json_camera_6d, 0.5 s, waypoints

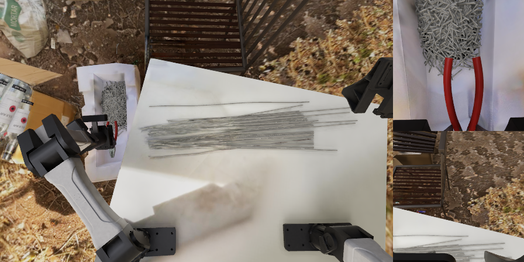R 348 -80 445, -6 -61 79, 100 -3 5, 73. L -391 59 980, 5 -16 99, 100 -5 -5, 30. Camera 642, 6 -20 -98
{"right": {"position": [0.348, -0.080, 0.445], "rotation": [0.007, -0.789, -0.614, 0.998, -0.032, 0.053], "gripper": 0.073}, "left": {"position": [-0.391, 0.059, 0.980], "rotation": [-0.059, -0.985, -0.161, 0.997, -0.051, -0.055], "gripper": 0.030}}

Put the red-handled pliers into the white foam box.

{"right": {"position": [0.348, -0.079, 0.445], "rotation": [0.007, -0.790, -0.613, 0.998, -0.032, 0.053], "gripper": 0.073}, "left": {"position": [-0.411, 0.063, 1.052], "rotation": [-0.100, -0.973, -0.209, 0.995, -0.101, -0.004], "gripper": 0.000}}
